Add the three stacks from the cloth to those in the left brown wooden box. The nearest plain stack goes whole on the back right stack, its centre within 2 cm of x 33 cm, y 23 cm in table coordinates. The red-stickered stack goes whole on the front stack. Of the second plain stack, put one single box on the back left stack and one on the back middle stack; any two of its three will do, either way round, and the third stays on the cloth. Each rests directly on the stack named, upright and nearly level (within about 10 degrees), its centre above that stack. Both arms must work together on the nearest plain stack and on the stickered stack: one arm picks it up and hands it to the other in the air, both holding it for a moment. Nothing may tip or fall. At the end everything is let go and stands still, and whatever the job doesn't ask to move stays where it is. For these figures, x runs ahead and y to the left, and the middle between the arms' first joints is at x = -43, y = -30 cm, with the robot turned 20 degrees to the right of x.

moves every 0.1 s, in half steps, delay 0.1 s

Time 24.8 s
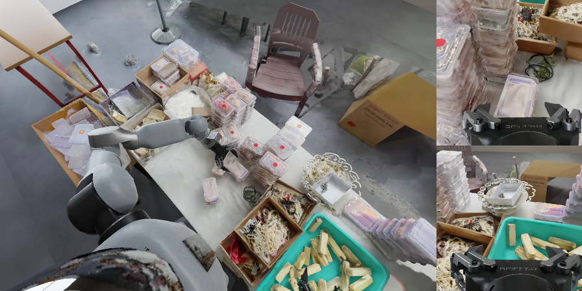C565 R588707222540558571586502449102e480668127 L518748334561571465451499413091e395669326

L508514496
L507516498
L508518493
L505516496
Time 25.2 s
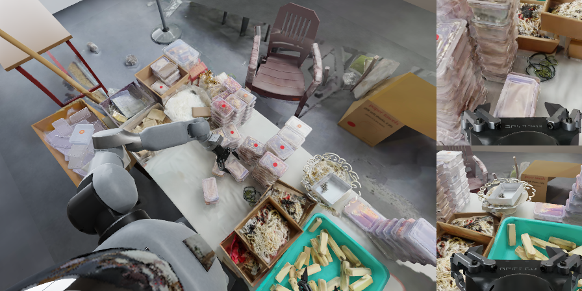C565 R588707222540558571586502449102e480668127 L519751333561571465451499413091e397671325

L504512498
L503508500
L504508498
L504510498
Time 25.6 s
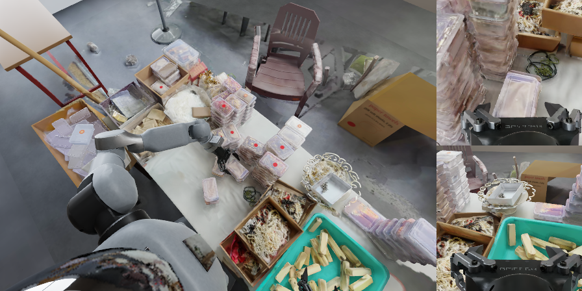C565 R588707222540558571586502449102e480668127 L520753333561571465451499413091e398673325

L505510496
L503506500
hold
hold
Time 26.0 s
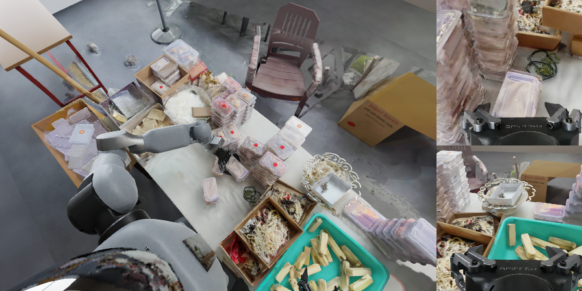C565 R588707222540558571586502449102e480668127 L520755332561571465451499413091e399673324

hold
hold
L500500500500500500461
L500500500500500500461
L500500500500500500472
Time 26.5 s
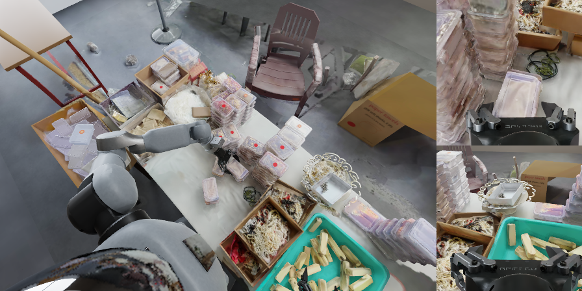C565 R588707222540558571586502449102e480668127 L520755332561571465451499413076e399673324

L500500500500500500482
L500500500500500500482
L500500500500500500482
L504476498
L505452496
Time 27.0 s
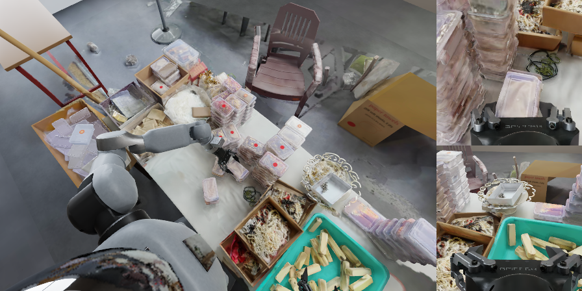C565 R588707222540558571586502449102e480668127 L520754332561571465451499413071e398673325

L511428496
L512424494
L515422494
L513424492
